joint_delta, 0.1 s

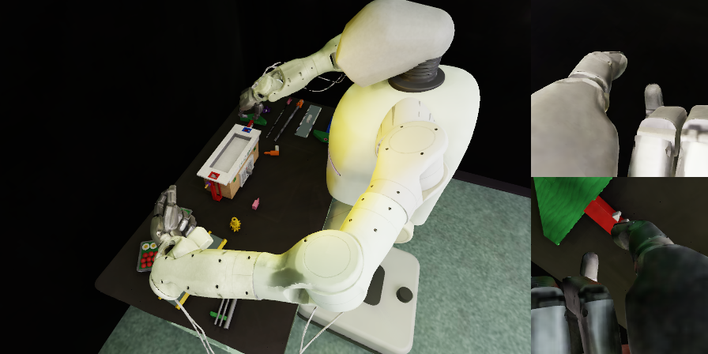R joints 78 -40 -6 68 -116 23 -18, 576 -284 57, 5 -26 -96, -100 1 -5, 25, tips -31 -80 199, -27 -109 198, -15 -76 100, 4 -80 92, 22 -87 79. L joints 73 -70 7 63 24 45 -23, 522 361 299, 20 -91 37, 58 -20 -79, 32, tips -35 84 195, -33 123 194, -12 79 98, 5 80 91, 24 86 80. Camera 148 690 863, 22 -61 -76, -94 -34 0

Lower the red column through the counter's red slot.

R497503498491498492503507t500501500i500499500l500500500 L500500500500500500500501t500500500i500500500m500500500r500500500
